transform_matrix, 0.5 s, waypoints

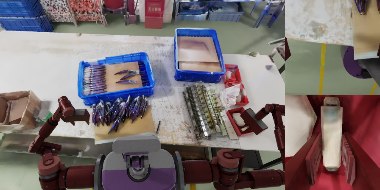R 348 -770 27, 0 0 -100, -93 -37 0, 19. L 384 398 146, 2 -1 -100, 0 -100 1, 92. Camera -144 -26 1221, 57 0 -82, -3 -100 -2
right matrix: 0.366 -0.931 0.003 0.348 -0.931 -0.366 -0.002 -0.770 0.003 -0.002 -1.000 0.027; gripper: 0.019
left matrix: 1.000 0.002 0.017 0.384 0.002 -1.000 -0.011 0.398 0.017 0.012 -1.000 0.146; gripper: 0.092

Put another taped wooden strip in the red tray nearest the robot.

right matrix: 0.374 -0.928 0.001 0.348 -0.928 -0.374 -0.003 -0.770 0.003 0.001 -1.000 0.031; gripper: 0.032
left matrix: 1.000 0.000 0.017 0.384 0.001 -1.000 -0.012 0.399 0.017 0.012 -1.000 0.146
